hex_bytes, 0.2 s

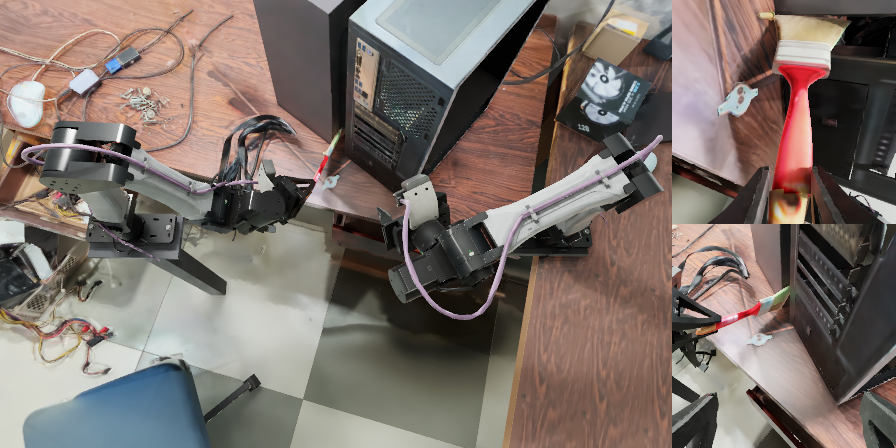R 115 757 281, -38 51 77, 90 0 44, 74. L -67 899 374, 67 46 58, 34 -89 32, 20. Camera 979, -1 95 30, 100 1 0

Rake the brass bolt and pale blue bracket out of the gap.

80080080080080080029082B7DD7A38167C0808FFF
